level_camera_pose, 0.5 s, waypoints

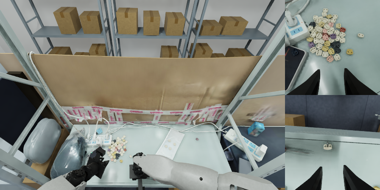R -10 887 239, -1 100 0, -100 -1 -7, 30. L -204 831 299, 34 70 63, 88 0 -48, 33. Base. Camera 944, 1 71 71, 100 -1 0
R497722310499600500400499493030 L449708325534570563588500452033 B500500500

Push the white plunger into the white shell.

R499723310499600500400499493030 L449708325534570563588500452035
